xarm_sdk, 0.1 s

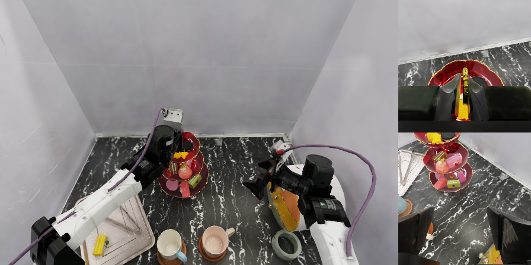R 315 -215 295, 66 71 -24, 74 -68 0, 93. L 462 41 322, 95 -21 -21, -22 -98 0, 5. Camera -52 -33 857, 70 0 -71, 0 -100 0
right.set_servo_cartesian([315.5, -215.3, 294.9, -179.4, -76.0, 46.8])
right.set_gripper_position(839)
left.set_servo_cartesian([462.4, 40.9, 322.1, 179.7, -78.0, -12.3])
left.set_gripper_position(48)

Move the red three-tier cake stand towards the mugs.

right.set_servo_cartesian([315.5, -215.2, 294.8, -179.3, -76.0, 46.7])
right.set_gripper_position(843)
left.set_servo_cartesian([456.3, 25.3, 321.3, 175.7, -79.9, -5.0])
left.set_gripper_position(0)
